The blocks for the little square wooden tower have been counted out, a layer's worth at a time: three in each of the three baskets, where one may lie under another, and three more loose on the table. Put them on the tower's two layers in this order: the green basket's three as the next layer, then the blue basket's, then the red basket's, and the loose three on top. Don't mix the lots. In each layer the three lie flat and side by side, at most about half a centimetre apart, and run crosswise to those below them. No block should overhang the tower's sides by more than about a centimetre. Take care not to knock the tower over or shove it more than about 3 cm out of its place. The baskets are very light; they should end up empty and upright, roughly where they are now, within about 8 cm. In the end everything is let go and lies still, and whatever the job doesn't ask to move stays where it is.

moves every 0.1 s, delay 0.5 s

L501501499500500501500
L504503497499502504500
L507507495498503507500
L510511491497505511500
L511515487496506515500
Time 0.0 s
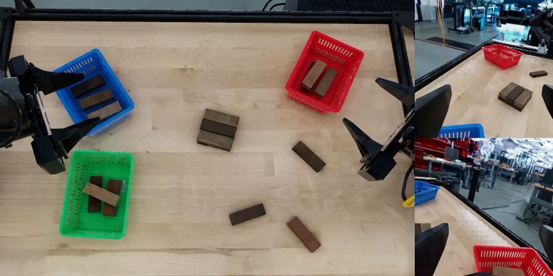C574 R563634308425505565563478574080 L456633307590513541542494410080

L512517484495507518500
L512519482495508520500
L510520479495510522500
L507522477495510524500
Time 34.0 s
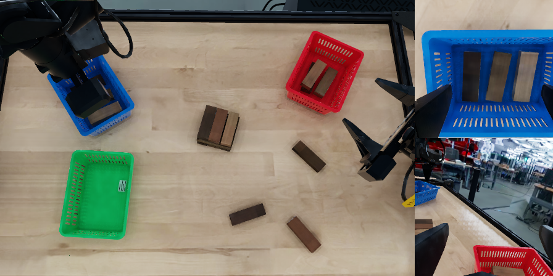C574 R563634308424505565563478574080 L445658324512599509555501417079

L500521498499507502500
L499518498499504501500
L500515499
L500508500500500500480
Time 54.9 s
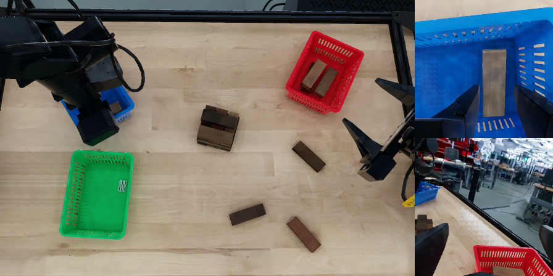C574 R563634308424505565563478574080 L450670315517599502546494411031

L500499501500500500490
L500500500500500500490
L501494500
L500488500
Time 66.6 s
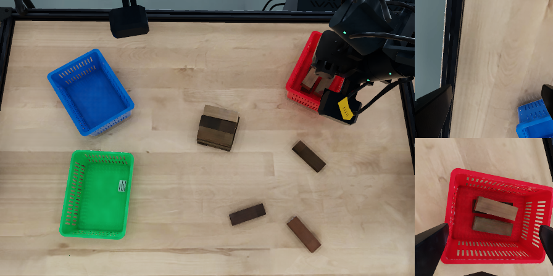C574 R559651329486594531534475591080 L465652358501600502519501402079

R502505503494503499500
R501502501
hold
hold
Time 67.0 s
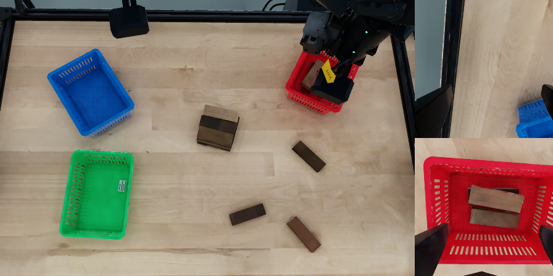C574 R561657334499600507542494591080 L465652358501600502519501402079

hold
hold
R498506502500502499500
R495511503500505500500
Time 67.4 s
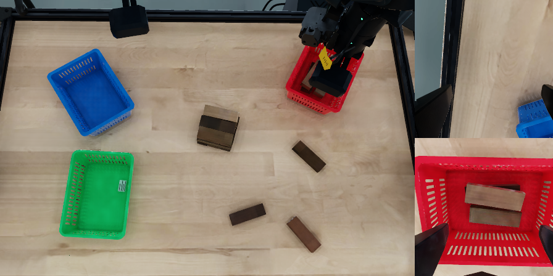C574 R562659335501600499545500589080 L465652358501600502519501402079

R494513504500506500500
R495514504500507500500
R497509503500504500500
R497509502500503500500
R496511502500504500500
R496514502499504500500
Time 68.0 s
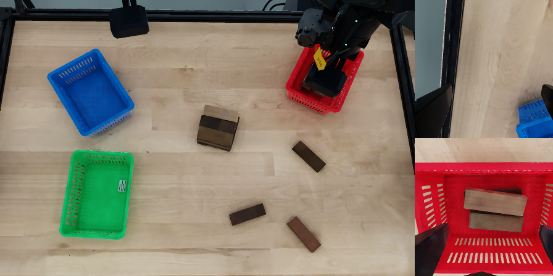C574 R561661335501600499548500588080 L465652358501600502519501402079

R497511503500504500500
R498511501
R499512500
R500509499500500500478
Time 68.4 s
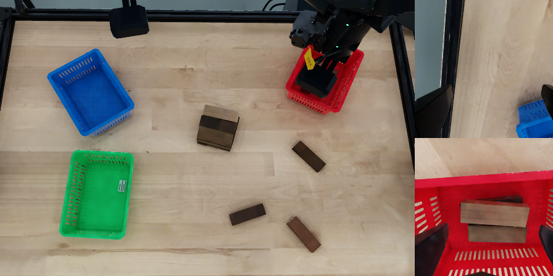C574 R559666336501600499553500585080 L465652358501600502519501402079

R500503500500500500478
R500500500500500500486
R500500501500500500491
R499499501500500501491
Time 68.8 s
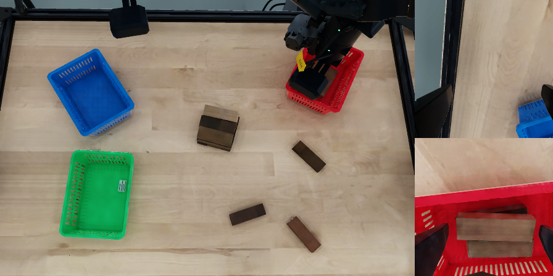C574 R558670337501600499557500582080 L465652358501600502519501402079

R500500501500500501491
R500494500
R500488499
R500485501
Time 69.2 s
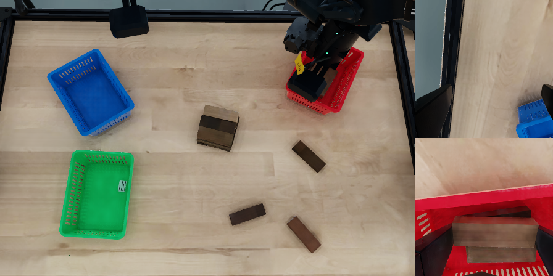C574 R558672337501600499557500582068 L465652358501600502519501402079

R500486500
R500485500
R499485500
R500485500
R500485500
R500485500
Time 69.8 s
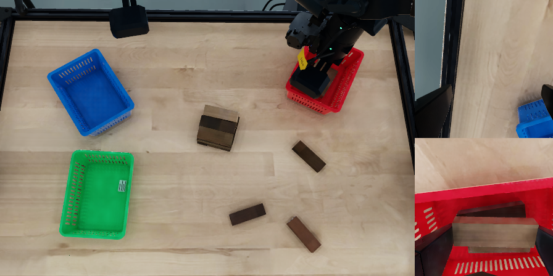C574 R558668337501600499557500582068 L465652358501600502519501402079

R500491500
R500496500
hold
hold
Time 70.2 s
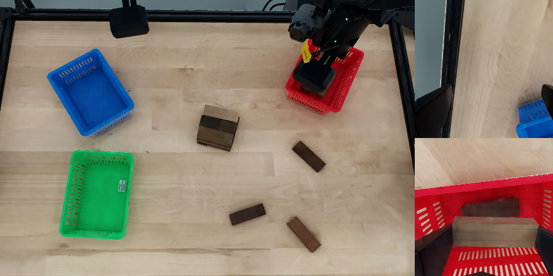C574 R558662337501600499557500582068 L465652358501600502519501402079

hold
hold
hold
R497500501
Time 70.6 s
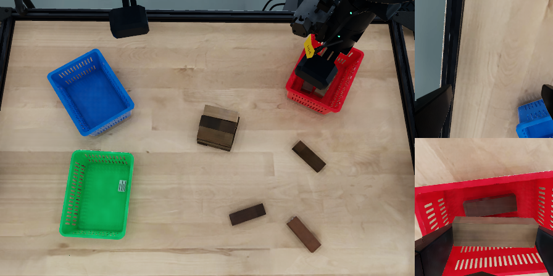C574 R558659337501600499557500582068 L465652358501600502519501402079

R487498500500498500490
R475495499500496500490
R463493497500494500490
R454492494501493500490
R446492488501492501490
R442494482500491501490
R441495476500491501490
R443497470500491500490
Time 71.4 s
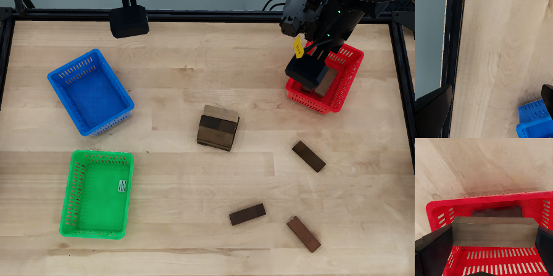C574 R551657337501600499554500584068 L465652358501600502519501402079

R447500465500491500490
R454501464500491501490
R461503464500492501490
R469503468500494500490
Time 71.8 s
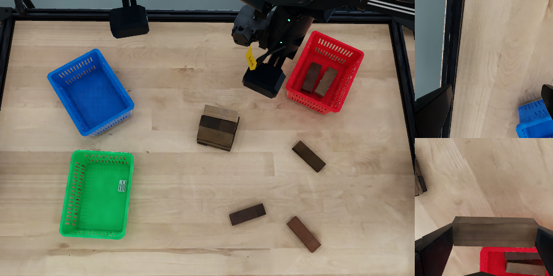C574 R533655333500600500545500589068 L465652358501600502519501402079

R478503475500495500490
R488502485500497500490
R495501494
hold
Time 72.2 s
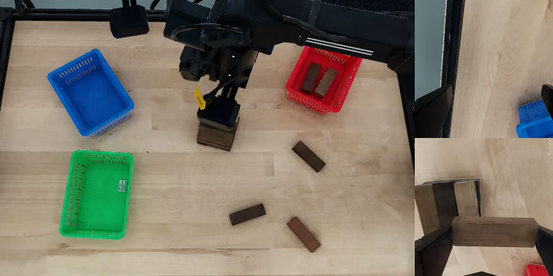C574 R510656317500600500531500595068 L465652358501600502519501402079

hold
hold
hold
R500505501
